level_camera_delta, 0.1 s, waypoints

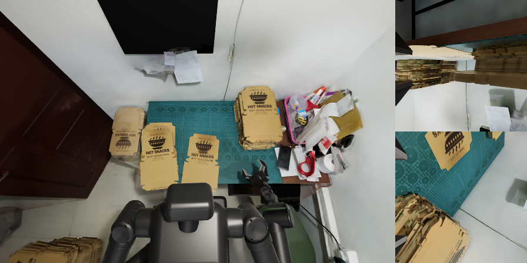R 288 1045 202, -26 41 87, 79 -43 44, 93. L -97 1197 42, 46 -1 89, 0 -100 -1, 36. Camera 1237, -1 93 36, 100 1 0

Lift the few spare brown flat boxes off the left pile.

R497499502517483477495 L424487504499467501506
